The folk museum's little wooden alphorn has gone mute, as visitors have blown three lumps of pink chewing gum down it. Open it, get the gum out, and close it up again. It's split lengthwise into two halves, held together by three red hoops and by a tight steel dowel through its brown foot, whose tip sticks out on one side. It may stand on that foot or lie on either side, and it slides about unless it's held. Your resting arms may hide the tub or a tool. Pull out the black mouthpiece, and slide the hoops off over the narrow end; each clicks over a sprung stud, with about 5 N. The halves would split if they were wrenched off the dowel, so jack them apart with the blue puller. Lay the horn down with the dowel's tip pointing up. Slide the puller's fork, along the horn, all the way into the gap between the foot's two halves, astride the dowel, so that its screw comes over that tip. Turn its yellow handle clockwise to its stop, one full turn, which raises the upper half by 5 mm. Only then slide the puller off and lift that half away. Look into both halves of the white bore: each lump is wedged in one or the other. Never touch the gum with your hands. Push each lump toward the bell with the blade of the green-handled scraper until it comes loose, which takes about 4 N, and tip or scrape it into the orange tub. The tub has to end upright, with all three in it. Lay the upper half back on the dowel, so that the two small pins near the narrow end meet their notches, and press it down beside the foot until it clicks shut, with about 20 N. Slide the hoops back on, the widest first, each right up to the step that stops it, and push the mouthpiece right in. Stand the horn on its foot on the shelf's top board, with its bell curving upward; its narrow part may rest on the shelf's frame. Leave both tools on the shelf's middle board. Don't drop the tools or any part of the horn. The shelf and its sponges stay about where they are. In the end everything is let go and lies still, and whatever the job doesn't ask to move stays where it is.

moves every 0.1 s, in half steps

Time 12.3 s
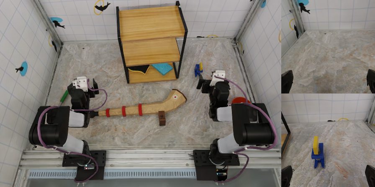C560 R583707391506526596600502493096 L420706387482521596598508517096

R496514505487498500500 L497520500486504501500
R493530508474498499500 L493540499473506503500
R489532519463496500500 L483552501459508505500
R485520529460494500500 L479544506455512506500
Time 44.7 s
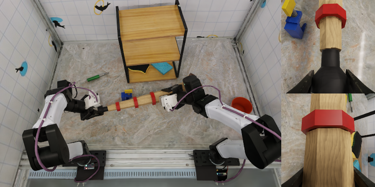C560 R521706363431558543483429568054 L448708344568572515524498403040

R513508509500508494490 L482508493496502507490
R518510510500510494490 L480510493495500509490
R521512513501512493490 L477512493495500512490
R524514515499514492490 L474514493495500512490
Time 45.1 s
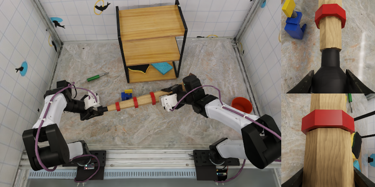C560 R520706363431558543483429568054 L448708343569571516524498403040

R524514515499514492490 L470514492494500513490
R525514516501514490490 L467516493494500513490
R527514515499514492490 L464516490494500513490
R527514515499514492490 L461516490494502513490
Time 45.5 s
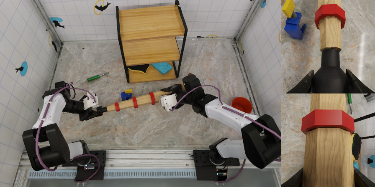C560 R520706363430557542482429568054 L448707342570569516524498403040

R528516513499514492490 L458516490495502515490
R528516513499514492490 L456516493495502515490
R524514512501512493490 L451514495497502516490
R522514511500512494490 L449514495497504516490
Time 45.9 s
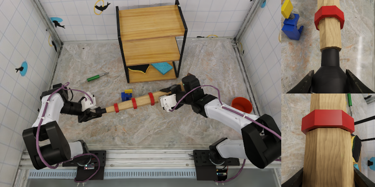C560 R518705362429557541481429568054 L447706340573567514523496403040

R522510511500510494490 L443514499500502516490
R521508510501508496490 L439512500501502517490
R521508513501510496490 L425514502502494520490
R524510512501510496490 L417516505500490524490
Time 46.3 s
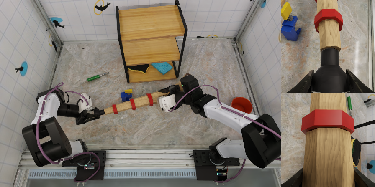C560 R516704361427556539480428567054 L445704338578562514524492403040

R528512513501510496490 L411520508502486528490
R535516514500514494490 L417526513502490531490
R539520515498514493490 L412534520503490537490
R542522515497516492490 L410538523505490541490
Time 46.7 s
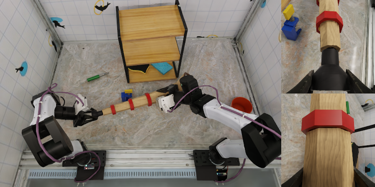C560 R515703361425554538481427565054 L444702335580558517529487405040

R544524516495516490490 L405540524506490542490
R544524516495516490490 L403544527508490543490
R526516504498510493490 L426534516503494534490
R507514492 L452520504497496519490
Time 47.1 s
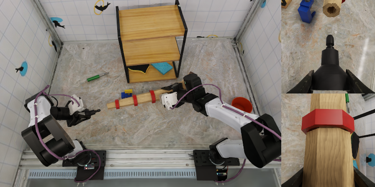C560 R520705365430557543484428568054 L433707339569568526538496408040

R505512491 L465512501497498513490
R503510490 L474508499497502510490
R502510489 L480506499495504509490
R501506490 L483506498495504509490
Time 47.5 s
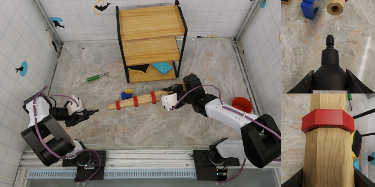C560 R521707364431559543483429569054 L431707339567569527540498408040

R500498497 L482504500495502509490
R499496502 L483504501496502507490
R499496502 L486502501496502505490
R499496502 L491502498
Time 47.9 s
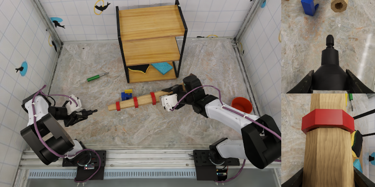C560 R521707363432559543483429569054 L429708339566571526539497408040

R499496502 L497502497
hold
hold
L504498498
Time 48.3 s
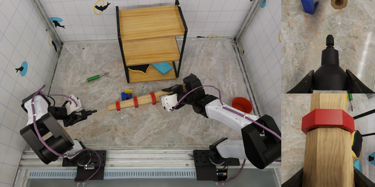C560 R521706363432559543483429569054 L429708339565572525539497408040

L504498498
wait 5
L500506521499492502490
L499512544499484504490
L498520572500478506490
L499524594503472505490
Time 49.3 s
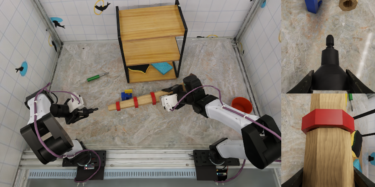C560 R521706363432559543483429569054 L430710343562574526542496409040

L495520577505474504490
L498522582506472502490
L504524588504472501490
L516530598504474501490
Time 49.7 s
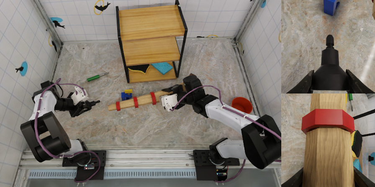C560 R521706363432559543483429569054 L431712354558575531550497413040

L516534604503470503490
L505528580505474504490
L505526583508470507490
L508528589508470507490
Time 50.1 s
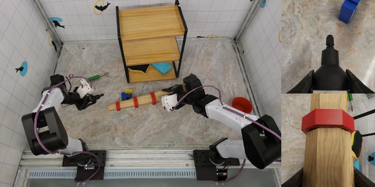C560 R521706363432559543483429569054 L435715364554576535558496418040

L510526577508474507490
L512528584509472505490
L513526593512468508490
L516526585513472506490
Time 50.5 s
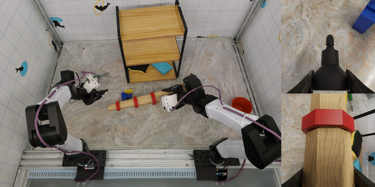C560 R521706363432559543483429569054 L440720373550578538564497424040

L522530585513476506490
L526530586515476505490
L521524574515480505490
L515524563516484503490
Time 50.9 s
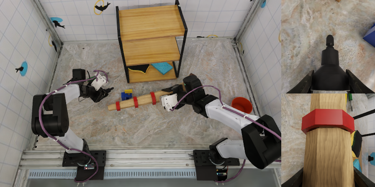C560 R521706363431558543483429568054 L445727379546580539569496427040

L507524556519486503490
L502528547517488502490
L503530534514490502490
L498524527514492502490
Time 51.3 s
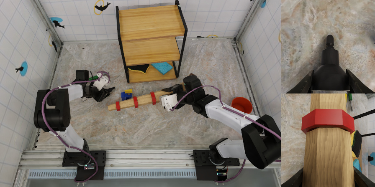C560 R521706363431558544483429568054 L446732382544580541571497430040

L498518527514494502490
L498516524514494502490
L498520517511494502490
L498518511509494502490
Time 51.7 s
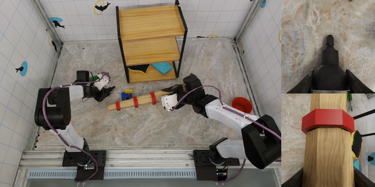C560 R521706363431558544483429568054 L446732384544578544571499430040

L498518509506494502490
L498518509504496501524
L498518509504496501524
L498516509506496502516
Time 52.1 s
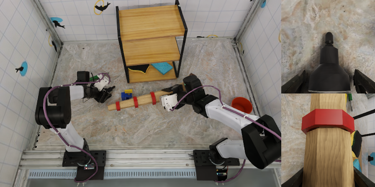C560 R521706363431558544483429568054 L446734384544579543572498430062

L498506511509496502500
L498504511509496502500
L497502510506496502500
L498502509
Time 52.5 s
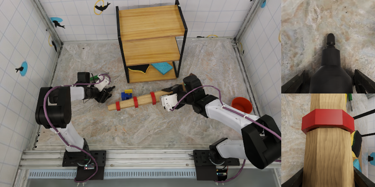C560 R521706363431558544483429568054 L446735385543578546572500431062

L498502506
L490490487499500502500
L482478469494502500500
L479454448492508501500
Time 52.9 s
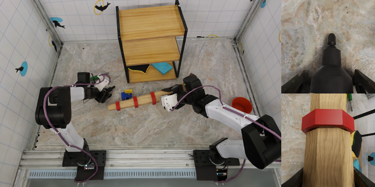C560 R521706363431558544483429568054 L445734383542579545573500432062

L479430435491514498500
L497402436497524492500
L518388439499532486500
L537374445502540483500
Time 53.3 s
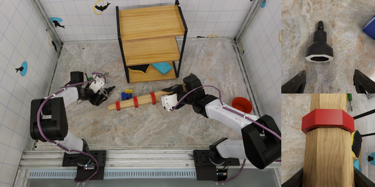C560 R521706363431558544483429568054 L443725375545581539569497427062

L543364447506542481500
L546360440508544478500
L549362431508546478500
L553370419508548478510
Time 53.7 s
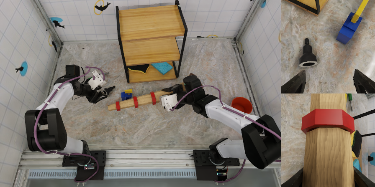C560 R521706363431558544483429568054 L448708369555577532555496416065

L554378412513550479510
L553408408511548481505
L547434414510544482500
L544452424509540484500
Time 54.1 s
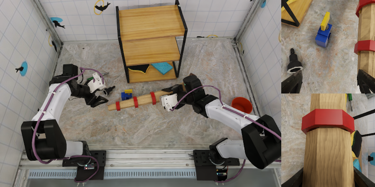C560 R521706363431558544483429568054 L452700360562575524540497409072

L536460439509532484500
L531466448507526485500
L529474451505520485500
L526480454502518486500
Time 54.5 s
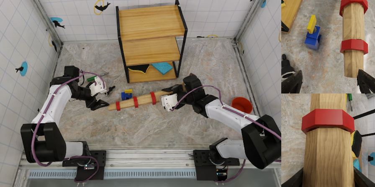C560 R521706363431558544483429568054 L454700355565574518530498405072

L525480456502516486500
L524478460502514486500
L524478460503514484500
L524476460503514484500
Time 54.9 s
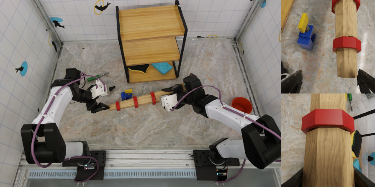C560 R521706363431558544483429568054 L455702352565574515527497404072

L521474466502512486500
L521470473502510486500
L519468474503508484500
L518468476503508484500
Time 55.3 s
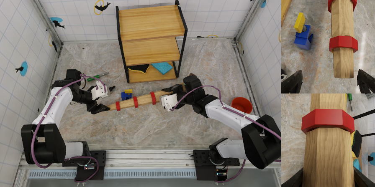C560 R521706363431558544483429568054 L456702351566574514525496403072

L518468476502508486500
L518468476502508486500
L517472480502506489500
L513478488501504490500
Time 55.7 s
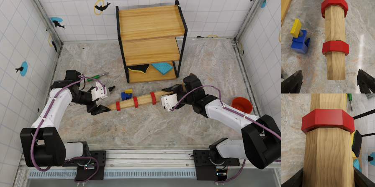C560 R521706363431558544483429568054 L457700349569571513523496403072

L508486494501502493500
L503494500
L500496503
L499498504
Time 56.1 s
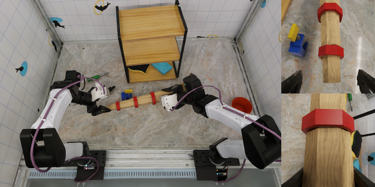C560 R521706363431558544483429568054 L458699348571569512521495402072

L499498504
L498498506
L498498506
L499500504
L499500504
L499500504
L497498503
L499498504
L509506511504496501500
L521512515507494501500
L536526520510494501500
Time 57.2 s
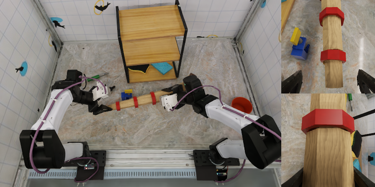C560 R521706363431558544483429568054 L461698349572568514521499402072

L541542517507492501500
L539554513503492503500
L536554513503492503500
L524544512503494505500
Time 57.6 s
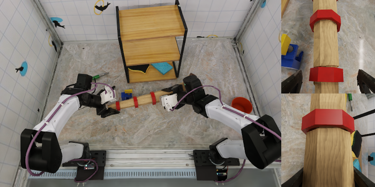C560 R521706363431558544483429568054 L468704347573567513520498402072

L516538512503494505500
L505528512503494505500
L499526507500494506500
L495524506500494506500
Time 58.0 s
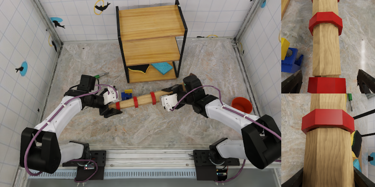C560 R521706363431558544483429568054 L470705348573567515520500402072

L493524505499494507500
L495524503498494506500
L493524502498496506500
L496520502498496506483
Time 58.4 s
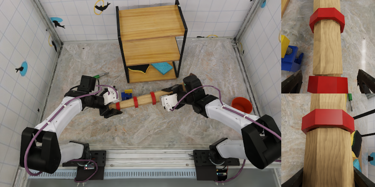C560 R521706363431558544483429568054 L470707348572568515521499402068

L496514502499498504483
L499508502500498503491
L499506502
hold
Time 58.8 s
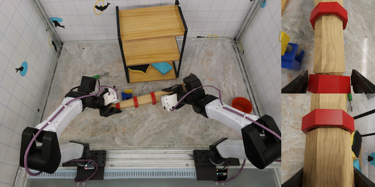C560 R521706363431558544483429568054 L470708349571569517523500403056

hold
L501500498498500499480
L501500498498502499480
L501500498498502499490
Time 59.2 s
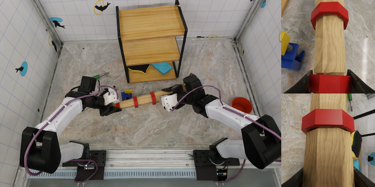C560 R521706363431558544483429568054 L470708349571569517523500403044

L501500498498502499493
L500500497498502499493
L500498497500500500493
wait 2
R502500501 L497500497
R505502504500502500490 L494502495499500502490
R508504507498504499490 L490506494497500503490
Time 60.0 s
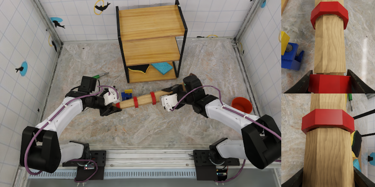C560 R521706363431558544483429568054 L470708349571569516523500403044

R510506506500506497490 L487508491496500505490
R512506508500508497490 L484510491496500505490
R515508510500508494490 L481512492495498506490
R518510513500510494490 L478514489493496508490
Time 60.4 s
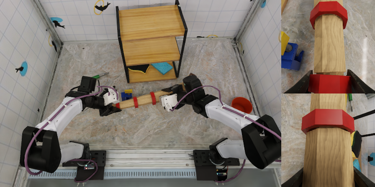C560 R521706363431558544482429568054 L469708349571569516522500402044

R520510514500512494490 L475516489492496509490
R520512514500512494490 L472516489492496509490
R522512514498512493490 L468518488494496510490
R521512513500512494490 L471516485494498510490
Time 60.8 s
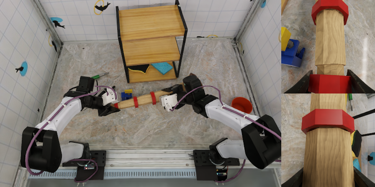C560 R521706364432559544482429568054 L467709349570569517523500403044

R516510512500510494490 L473514485493500508490
R515508510498508496490 L475510484495500506490
R513508509498508496490 L473508482493500505490
R509506505498506499490 L474506481495502503490
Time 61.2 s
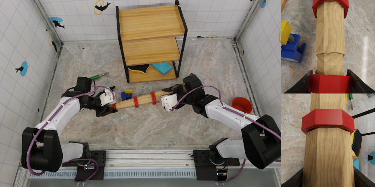C560 R521707364432559544482429568054 L464710348569570517523500403044

R506502502497502500490 L476502479497504500490
R500500500499500502490 L477496480500506497490
R497498497497498503490 L477492480501508496490
R495498496 L471492478501508496490
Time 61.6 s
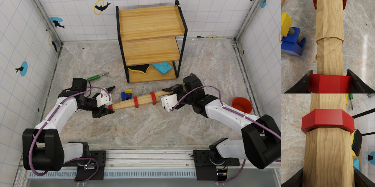C560 R521707364432559544482429568054 L460710347569570516523500403044

R494496495499496504490 L467492474501510496490
R494496498 L461492475500510497490
R496496499 L460492476500510497490
R496496499 L464490480500508497490
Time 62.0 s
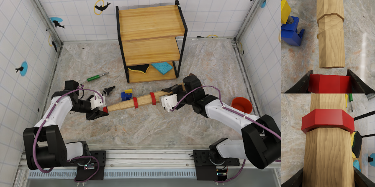C560 R521706363431558543482429568054 L453711345570570515522500402044

L475486484503508497490
L482482487503506497490
R503500503 L485482493501504496490
L484482497
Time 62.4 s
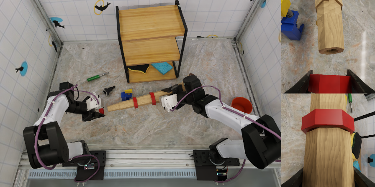C560 R520706363430558543482429568054 L449711344569570515521501402044

L486484498500500494490
L486484498
L490484497498498496490
L494482498
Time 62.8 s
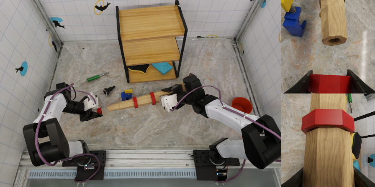C560 R520706363430558543482429568054 L447712344569570516522501402044

L500482497
L500482497
L500484497
L500484497
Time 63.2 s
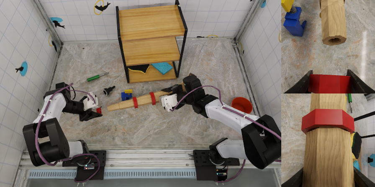C560 R520706363430558543483429568054 L446711344569570516522501402044

L503486497
L504490495
L503494497
L503496500
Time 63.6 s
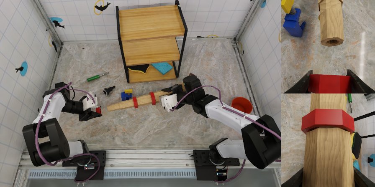C560 R520706363430558543483429568054 L446710343570570515522499402044

hold
hold
hold
hold
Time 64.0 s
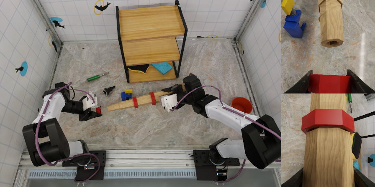C560 R520706363430558543483429568054 L447709343571569515522499402044

L488512526503488503490
L476522553506474505490
L474522554506474505490
L472532566505466504490
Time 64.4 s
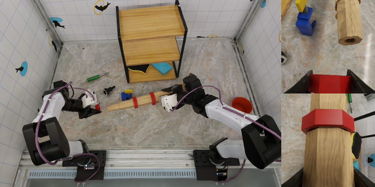C560 R520706363430558543483429568054 L444710349568569523529502404044

L470544572502458504490
L473542559500464503490
L471538570502458504490
L467536582505454507490
